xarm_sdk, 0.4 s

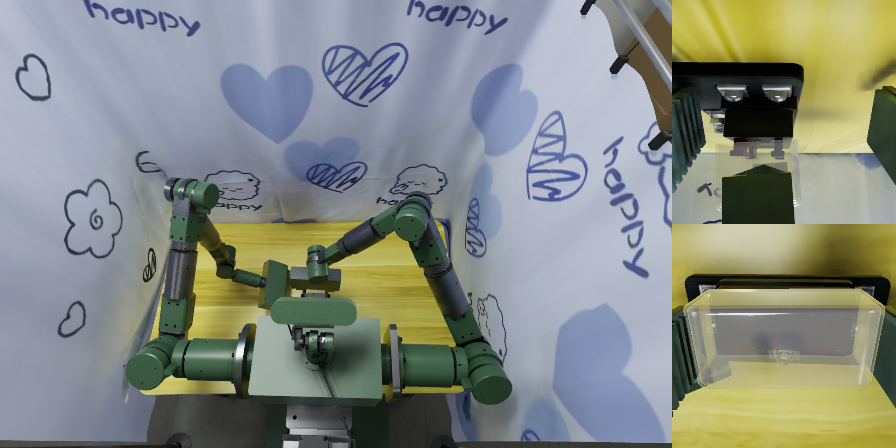R 271 41 47, -7 6 -100, -1 -100 -6, 66. L 280 86 22, 0 -80 -60, 100 0 0, 66. Camera -158 -47 1252, 50 2 -86, 3 -100 -1
right.set_servo_cartesian([270.9, 40.7, 46.8, -176.5, 4.1, -0.3])
right.set_gripper_position(651)
left.set_servo_cartesian([280.1, 86.5, 21.8, -179.8, 52.9, 89.9])
left.set_gripper_position(654)

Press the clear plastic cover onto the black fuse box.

right.set_servo_cartesian([270.2, 41.6, 43.7, -177.6, 2.6, -0.5])
right.set_gripper_position(535)
left.set_servo_cartesian([280.0, 86.4, 22.0, -179.9, 52.9, 89.9])
left.set_gripper_position(657)
